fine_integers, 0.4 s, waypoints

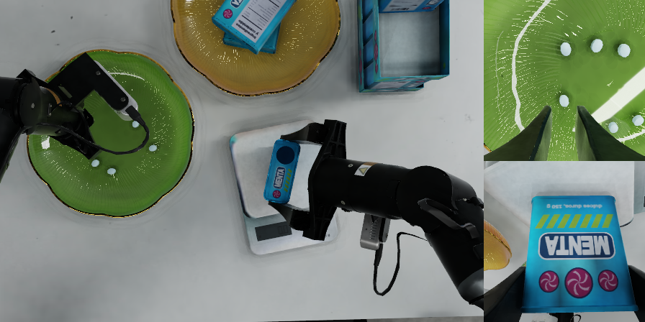R 273 -71 113, 14 62 -77, -97 23 1, 79. L 362 222 48, 1 -3 -100, -76 -65 1, 19. Camera 288 -29 805, 0 2 -100, -4 -100 -2
27350,-7067,11291,-15839,19983,5726,7933,36233,22218,4778,28351,-13000,262,1869

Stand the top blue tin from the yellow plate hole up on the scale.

27375,-6989,11003,-15810,19935,5753,7394,36220,22201,4776,28351,-12984,250,1954
